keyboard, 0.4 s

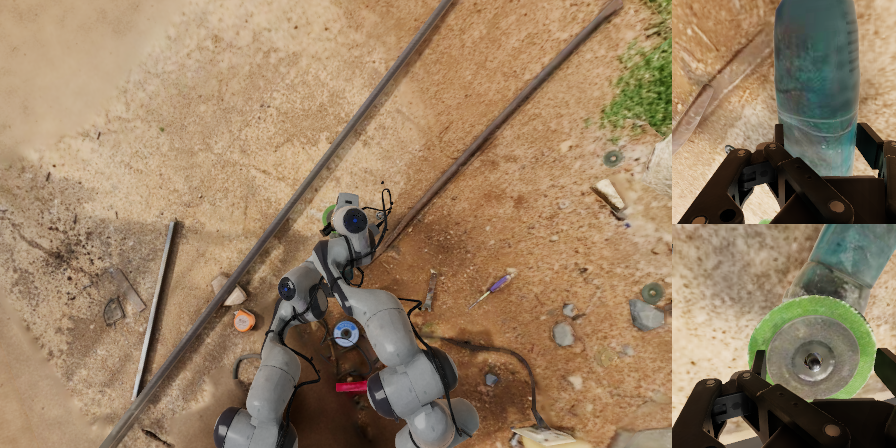R -5 1453 85, -15 99 6, -80 -8 -60, 88. L 7 1507 -37, 48 83 28, -86 50 -3, 63. Camera 1548, 0 100 5, 100 0 0

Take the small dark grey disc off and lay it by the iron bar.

L> x40
